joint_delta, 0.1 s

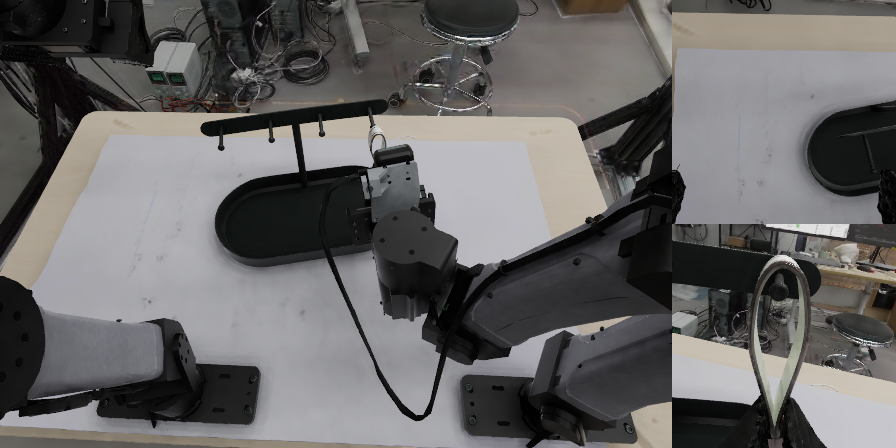R joints 63 87 14 65 54 0, 263 -21 142, 99 15 -8, 16 -98 13, 10. L joints 13 76 98 -83 6 11, 274 275 309, 49 1 -87, 0 -100 -1, 94. Camera -78 11 561, 52 5 -85, 5 -100 -3

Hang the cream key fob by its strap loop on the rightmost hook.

R496518522506514513490
